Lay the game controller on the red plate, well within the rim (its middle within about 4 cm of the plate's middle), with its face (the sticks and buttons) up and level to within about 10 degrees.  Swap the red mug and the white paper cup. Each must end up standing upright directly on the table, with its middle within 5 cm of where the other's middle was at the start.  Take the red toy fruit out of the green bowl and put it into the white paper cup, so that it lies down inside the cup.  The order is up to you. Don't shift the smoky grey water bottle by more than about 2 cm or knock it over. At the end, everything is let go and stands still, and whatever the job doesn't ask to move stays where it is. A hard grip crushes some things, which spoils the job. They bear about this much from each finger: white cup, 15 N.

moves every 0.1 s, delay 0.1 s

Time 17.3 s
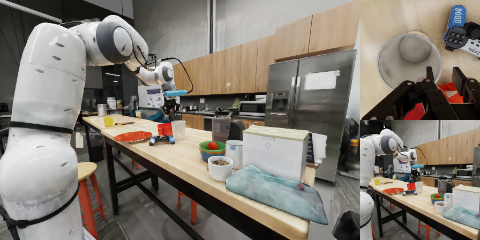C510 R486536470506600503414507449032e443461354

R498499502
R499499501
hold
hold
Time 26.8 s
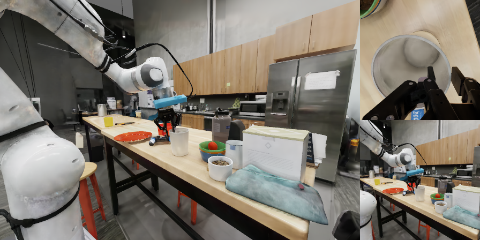C510 R489546409515599505408516465031e416453307

hold
hold
hold
hold
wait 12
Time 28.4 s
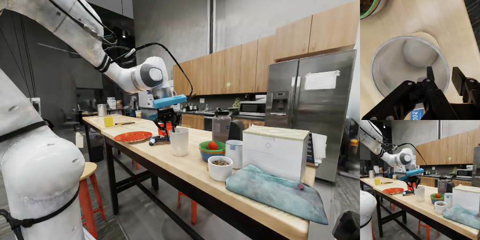C510 R489546408515599505408516465032e415453306

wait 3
R499489500
R497478499
R498459498503504500500
R499442499505507500500
R521442494511516501500
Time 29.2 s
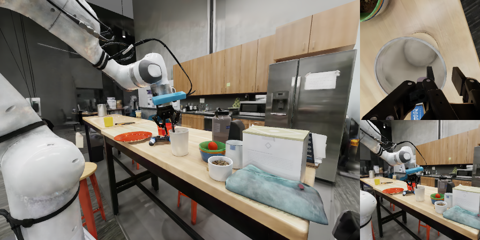C510 R489540407516599506408517466032e414453304

R543449487516523501500
R564477480519529502523
R576501478520531503523
R578524481518528502521
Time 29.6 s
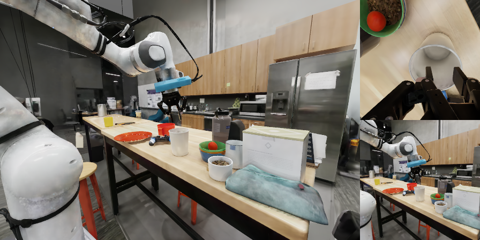C510 R500527402517597518403520487039e412455299

R577541483515525502510
R571550487512520501500
R568553489509517501500
R555544493507513500500
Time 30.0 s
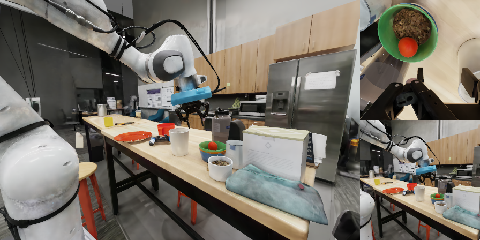C510 R521536395520593529402517514055e416453303

R545535496505510500500
R530521501503506499500
R519511504501503499500
R512504506
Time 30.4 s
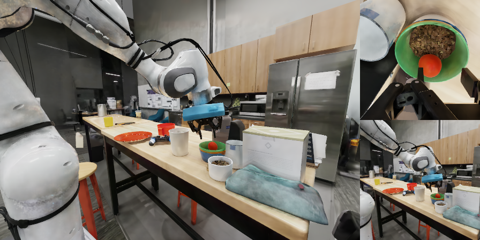C510 R532546392522592532404515523055e423452309

R510501506
R510500506
R510500506
R509501505
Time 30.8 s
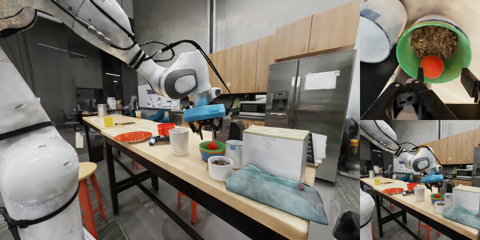C510 R532546393522592532404515524055e424452310

R507502504
R504502503
R501501502
hold
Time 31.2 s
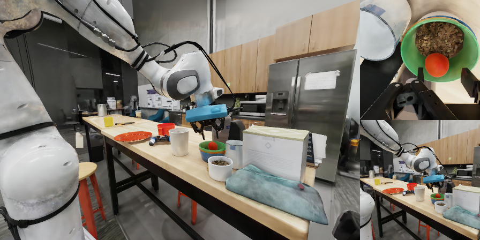C510 R535547394523592532404515525055e426452311

R498499501
R498498500
R499499499
R499499499
R499499499
R499499499
R499499499
R499499499
R500505502
R502512505500501499500
R504520509
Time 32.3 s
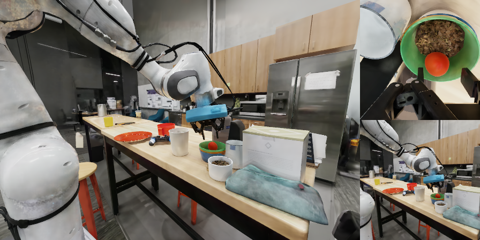C510 R535547394523592532404516524055e426452312

R506527512499501499500
R506533513
R507534513
R507533511
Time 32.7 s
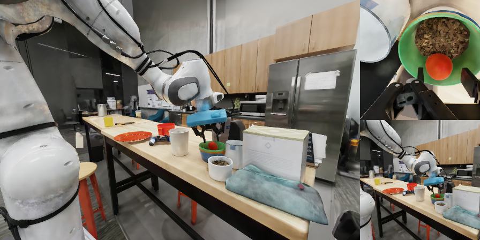C510 R536552397524592532405516526055e429452316

R508530509
R506521506
R505513503
R504507502
